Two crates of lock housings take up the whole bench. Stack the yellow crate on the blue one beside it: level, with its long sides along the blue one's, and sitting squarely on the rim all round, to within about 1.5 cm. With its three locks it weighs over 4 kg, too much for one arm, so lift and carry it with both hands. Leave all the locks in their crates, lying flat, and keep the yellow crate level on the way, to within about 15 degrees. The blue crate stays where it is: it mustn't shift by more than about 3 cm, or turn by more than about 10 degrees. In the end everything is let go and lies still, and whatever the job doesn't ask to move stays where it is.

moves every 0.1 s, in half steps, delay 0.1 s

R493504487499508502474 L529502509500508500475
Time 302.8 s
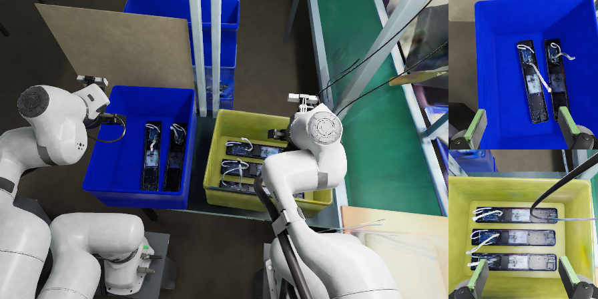C561 R557693368504588547600499493085e567647218 L409694381506588547600498491086e411647231

R483508475497516505474 L557504518500516500475
R476510463495524505477 L586506529499524502477
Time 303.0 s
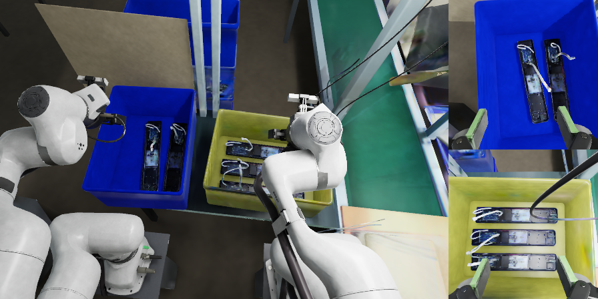C561 R557694367505588547600500490073e567647218 L410694381506588547599499489073e410647232

R477510461495522505486 L582506530500522500488
R476508457496522507495 L588506535500524500500
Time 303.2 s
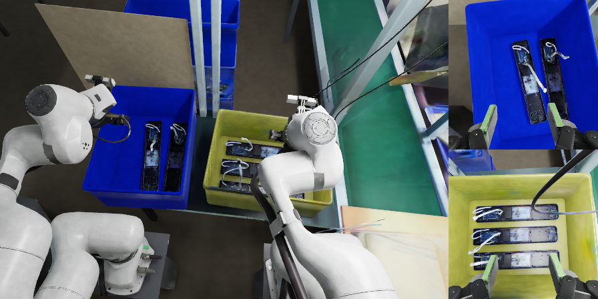C561 R554695365507589545599500485059e566648217 L417695382508588546599500484060e408645233

R478510454496526507500 L590504536499526498500
R477512450496528509500 L600500540499528498500
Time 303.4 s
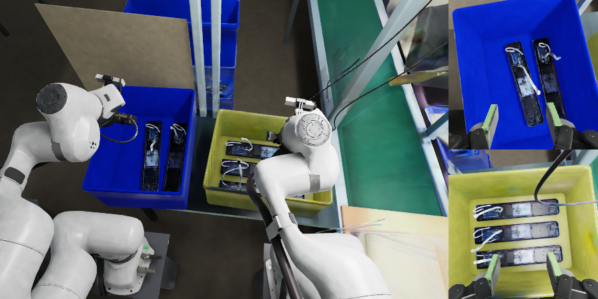C561 R552696362507590543598502479059e565649216 L423697384511588545597500477060e405643236

R480510458496524507500 L584496536499524498500
R483512459496524507500 L586496537498524501500
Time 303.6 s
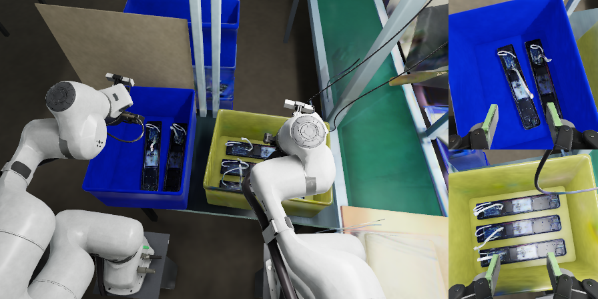C561 R551696360508590542597503475059e565650215 L428697386513588545596500473060e404641239

R482512457496526507500 L591498538498526501500
R480516456496530507500 L602498541498528501500
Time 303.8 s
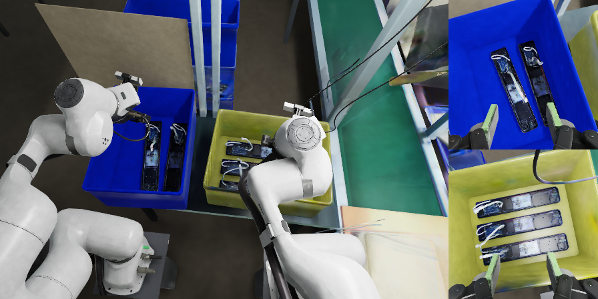C561 R549697358509591540595504470059e564652214 L433697387515589544595500468060e402638242

R483512461498526507500 L588498537499524498500
R486514462498526507500 L588500537499526498500
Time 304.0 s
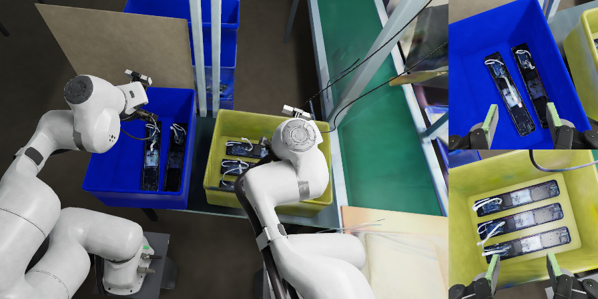C561 R547698356510592538593505464059e563653213 L440698389517589542592501462060e401636246

R486514462496528507500 L593500538499526498500
R483518459496530507500 L601500539498528501500
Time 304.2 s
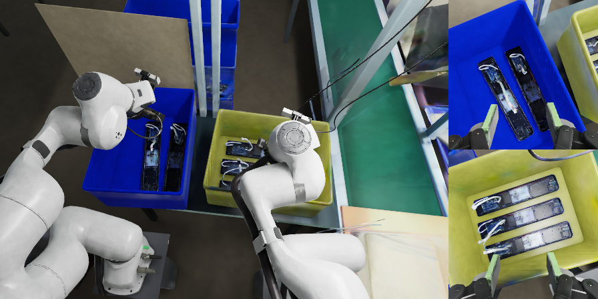C561 R546699354511592537591506459059e563654212 L445699391519589541590501457060e401633250

R487514466496524507500 L588498535498524501500
R485514467496526507500 L590500536498524501500
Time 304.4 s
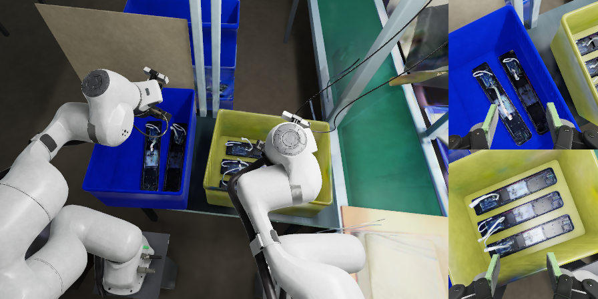C561 R544701351511593535588507453059e562655212 L451699393521589540587501451060e401631255

R485516467496526507500 L595502537499526498500
R482520463496530507500 L603502539499528498500
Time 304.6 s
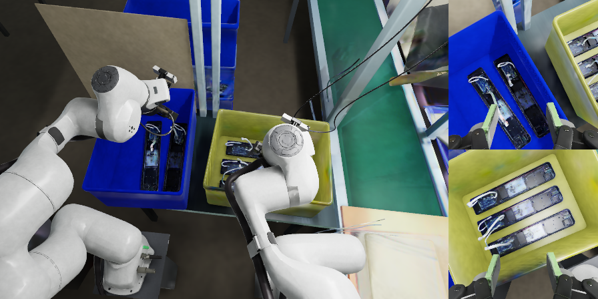C561 R543702350512594533585508448059e561656211 L456700395523590538584502446060e401628260

R486516469497524505500 L590502534499524498500
R486516471498526507500 L592502536498524499500
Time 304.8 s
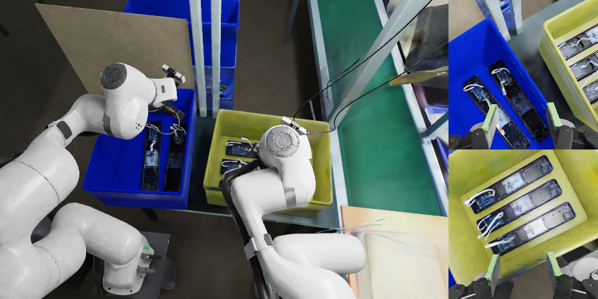C561 R542703348512594532582508443059e561656211 L462701396525590537581502441060e402626264

R486518471496528507500 L597504537498526501500
R486520469494530508500 L605504538500528500500
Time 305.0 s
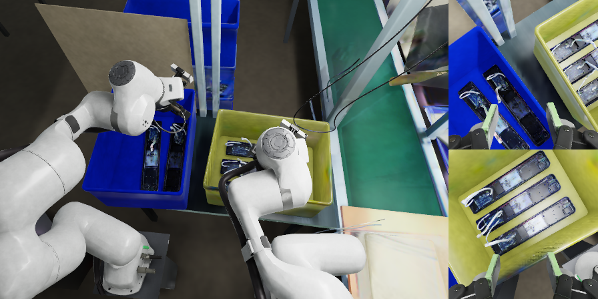C561 R540704346513595530579509439059e560657210 L468701398526590535578502437060e403625269

R488518472496526507500e468528488 L592502534499524498500
R487518474496526507500e466528488 L594504533499524498500
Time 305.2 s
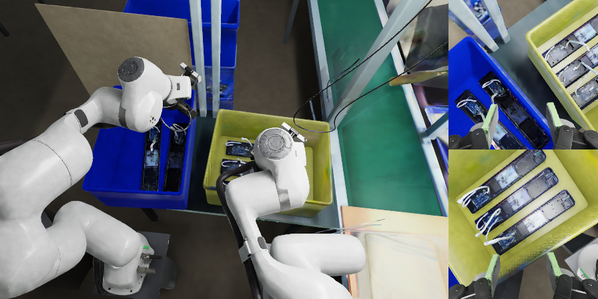C561 R539706345513595528575509434059e559658210 L474702400528590533573502432060e404623274

R487518474496528507500 L596506535499526498500
R487520473496530507500 L605506536499528498500
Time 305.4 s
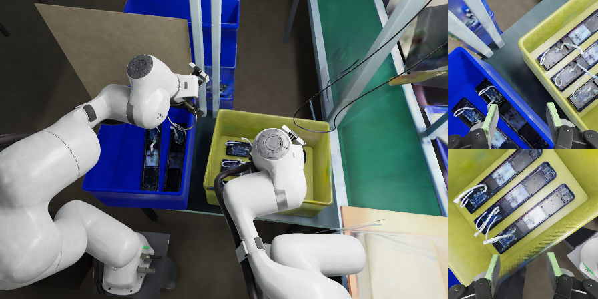C561 R538708343513596526571510430059e557658210 L479703401530590531570502428060e406622279

R488516476497524505500 L589504532499522498500
R488518476497526505500 L594506533499524498500
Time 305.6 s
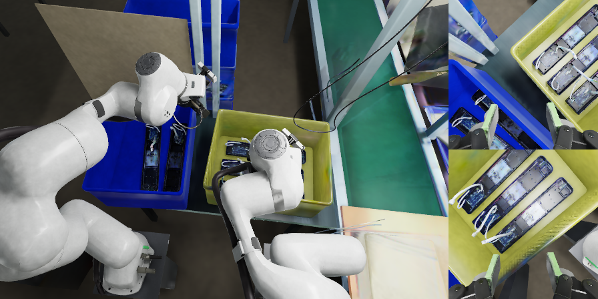C561 R537709342513596524566510426059e556659210 L486704403531591529565502424060e409621284

R486520477496528507500 L596506535500524500500
R486524477494530508500 L607508536500528500500
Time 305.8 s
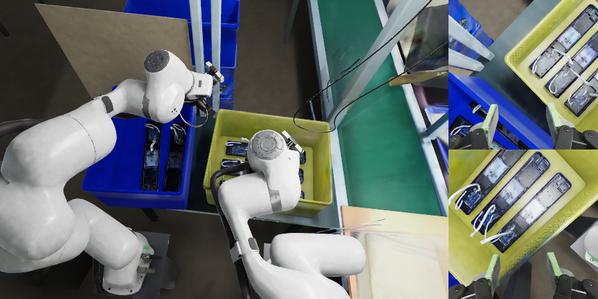C561 R536710341513597523562510422059e555659210 L491705404532591527561502421060e411621288

R489520480496524507500 L591506532499522498500
R489520482496526507500 L595508531498524499500
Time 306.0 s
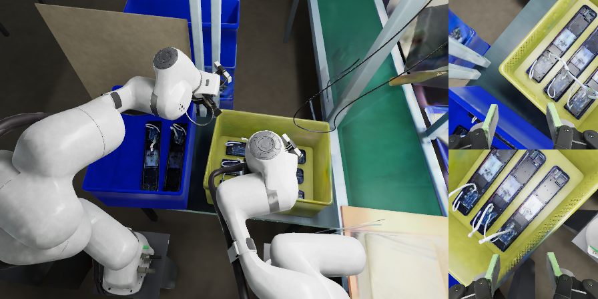C561 R535712340513597521557510418059e554659210 L497706406533591525556502417060e414621293

R489522482496528507500 L597510530498526499500
R487524481494530508500 L607510530498528499500
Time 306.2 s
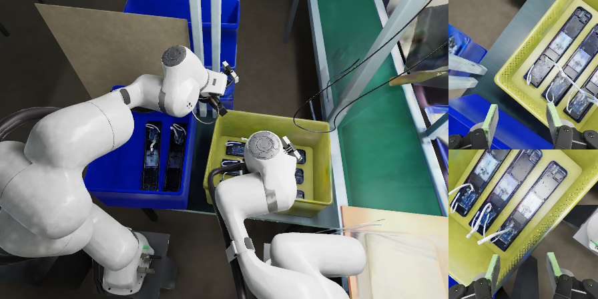C561 R534713339512597519552510415059e553660210 L503707408535591523551502414060e417621297

R490522484496524507500 L592508525498524501500
R490522486496526507500e465518499 L593510523498524501500
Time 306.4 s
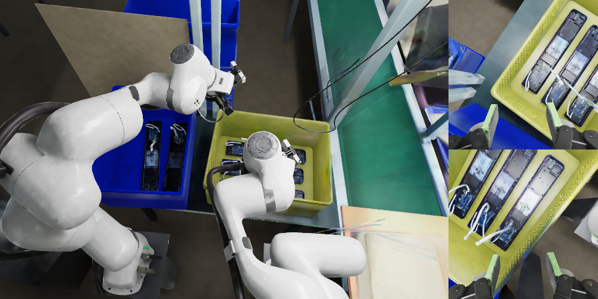C561 R533715338512598517546510412059e552660210 L510709410536591521545503411060e422622302

R488524487494528508500e463516500 L597512522496526501500
R488524485494530508500 L605512522496528501500
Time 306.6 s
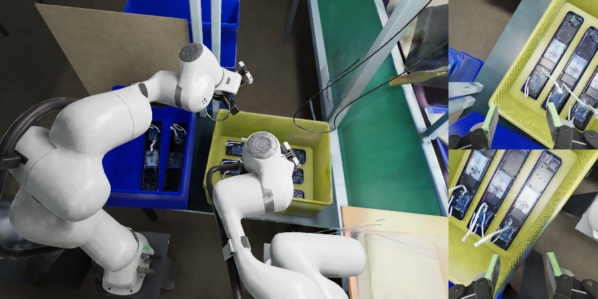C561 R533717338511598516542510410059e550660210 L514710411536591520541503409060e424623305

R491520488495524505500 L590510518496524499500
R491520488495526505500 L592514519496524499500
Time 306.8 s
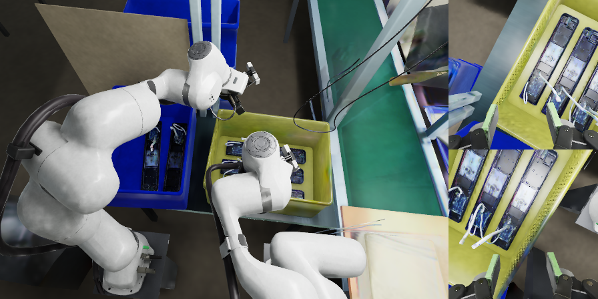C561 R532718337511598514536509407059e548660211 L521711412537591517536503407060e428624309

R489522489494528508500 L596516518496526499500
R489524489492530510500 L604516518496528501500
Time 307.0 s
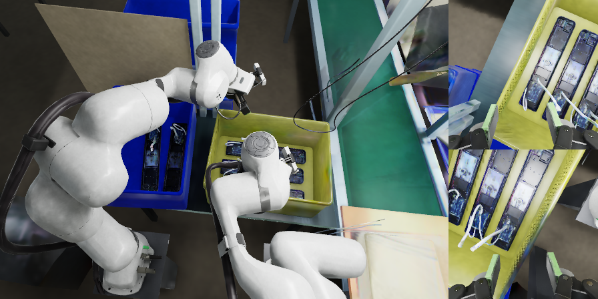C561 R532720337510599513531509405059e547661211 L526713413538591515531503405060e431625313

R489520490494524508500 L589512516496524501500
R489520490494524508500 L593516515496526501500
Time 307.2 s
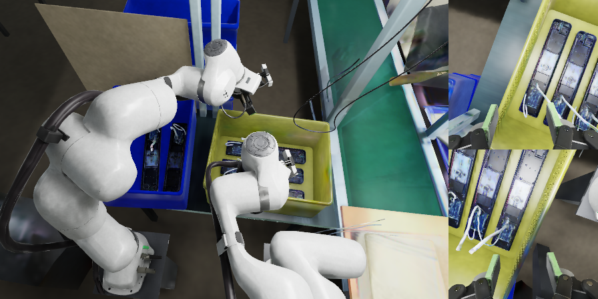C561 R531721337509599511525508404059e546661211 L532714414538592513525503403060e435627317

R487522491492526508500 L595520516496526501500
R485524491492530508500e463506510 L604522516496528501500
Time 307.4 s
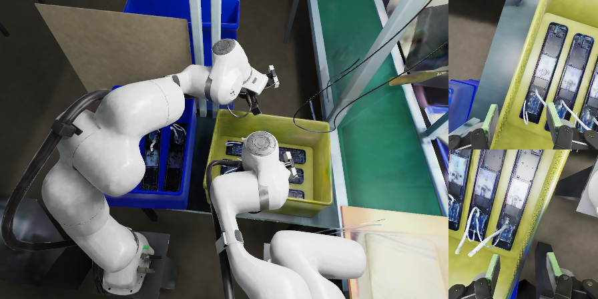C561 R531722336508599510520508402059e545661212 L538716414538592510519503402060e438630320

R488522493492526508500e463506510 L588518514496524501500
R490520494492526508500 L590522511496526501500
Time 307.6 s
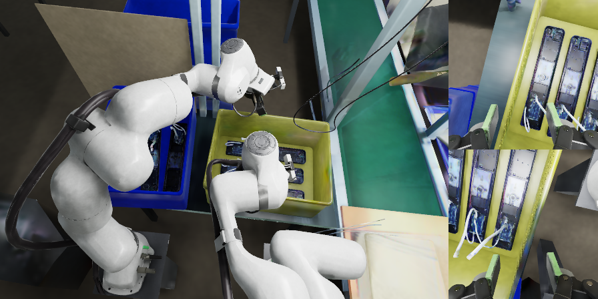C561 R530724336507599508514507401059e543661212 L544718415539592507514502401060e442633324

R490520494492528508500 L592526511496526501500
R488522493492528508500 L596528510498528501500
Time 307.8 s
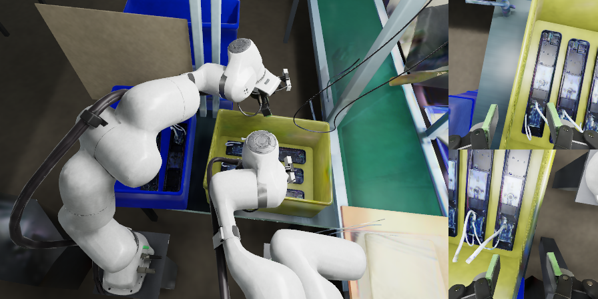C561 R530725336506600507508506401059e541661213 L549720415539592504508501400060e445636328

R488520493492524508500 L583524509498524501500
R488518493492522508500 L574526507499522502500
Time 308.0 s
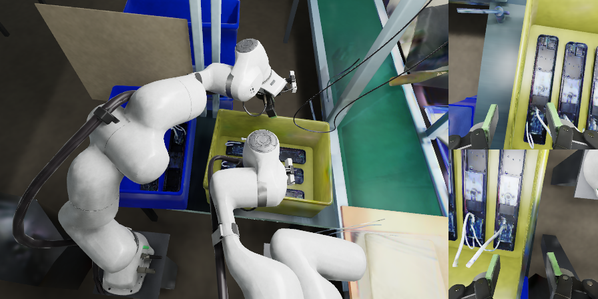C561 R530726336505600505503505400059e540661213 L556723415539592502502501400060e449640331

R490514492494520508500 L564522506499520502500
R490512494493520506500 L555518504501518504500
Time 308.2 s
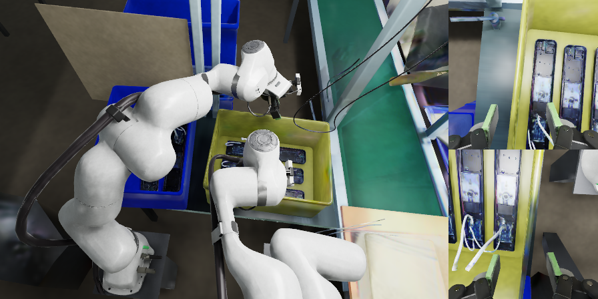C561 R529727336504600504498504400059e539660214 L560725415539592499498500400060e451643333

R490512494493518506500e473508507 L549516504501516502500
R490510494493516506500e471510508 L542512501501514502500
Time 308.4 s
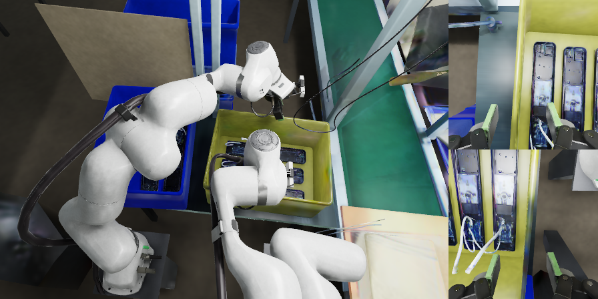C561 R529728336503600503495503400059e539660214 L563727415539592498495500400060e454646335

R490508494495512505500 L535508501501512502500
R491506496497512503500 L530506503501512504500
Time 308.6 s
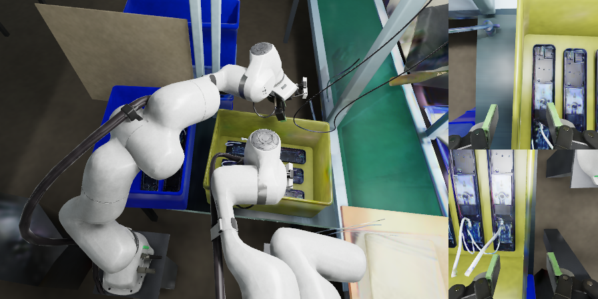C561 R529729336502600502492502400059e537660215 L565729415539592497492500400060e455648336

R490504494497510503500 L525504502501510504500
R490504494497510503500 L525504500501510502500
